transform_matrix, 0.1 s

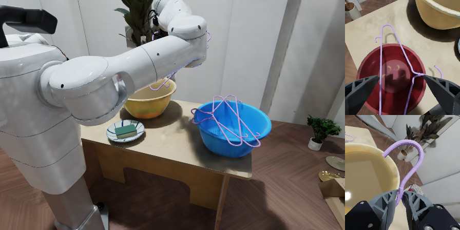R 656 -86 443, 66 38 -65, 75 -44 50, 14. L 455 430 221, 38 -19 -90, -45 -89 0, 78. Camera -286 -516 637, 79 33 -51, 38 -92 0
right matrix: 0.096 0.749 0.655 0.656 0.812 -0.439 0.384 -0.086 0.576 0.495 -0.651 0.443; gripper: 0.014
left matrix: 0.806 -0.454 0.379 0.455 -0.410 -0.891 -0.194 0.430 0.426 0.001 -0.905 0.221; gripper: 0.078

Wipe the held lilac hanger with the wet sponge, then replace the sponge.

right matrix: 0.052 0.703 0.709 0.663 0.767 -0.483 0.422 -0.053 0.640 0.522 -0.564 0.433; gripper: 0.000
left matrix: 0.793 -0.485 0.369 0.446 -0.442 -0.875 -0.200 0.395 0.419 -0.004 -0.908 0.220; gripper: 0.079
